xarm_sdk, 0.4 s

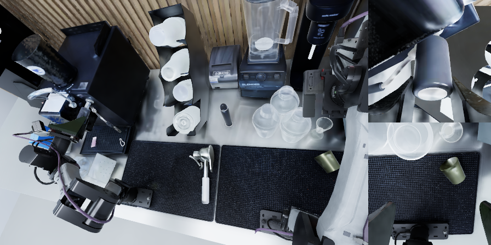R 270 -357 315, 48 -2 -88, 1 -100 2, 87. L 232 442 285, 100 -10 2, -7 -56 82, 36. Camera 7 -201 810, 38 36 -85, 18 -93 -32
right.set_servo_cartesian([270.3, -357.4, 314.5, 178.7, -28.6, 1.0])
right.set_gripper_position(850)
left.set_servo_cartesian([232.1, 442.4, 284.5, 88.6, -34.5, 85.3])
left.set_gripper_position(349)

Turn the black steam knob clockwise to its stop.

left.set_servo_cartesian([233.2, 445.9, 287.8, 85.3, -73.3, 89.6])
left.set_gripper_position(186)
